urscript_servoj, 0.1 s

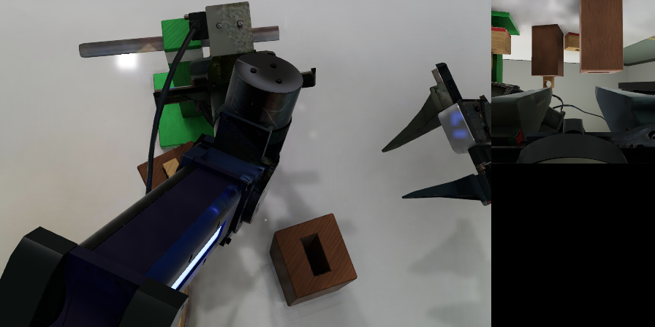R joints -15 144 95 -78 -58 -132, 365 -187 173, -13 90 -42, -99 -14 0, 51. L joints -37 144 89 22 -27 -17, 543 -29 162, 86 -4 -51, 5 100 0, 17. Camera 216 11 802, 28 -5 -96, -18 -98 0
servoj([-0.2656, 2.5118, 1.6594, -1.3552, -1.0044, -2.3066]) # right
rq_move(99) # right
servoj([-0.6517, 2.5191, 1.5610, 0.3770, -0.4731, -0.3017]) # left
rq_move(203) # left

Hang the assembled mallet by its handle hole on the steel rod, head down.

rq_move(96) # right
servoj([-0.6508, 2.5187, 1.5581, 0.3883, -0.4761, -0.2970]) # left
rq_move(169) # left
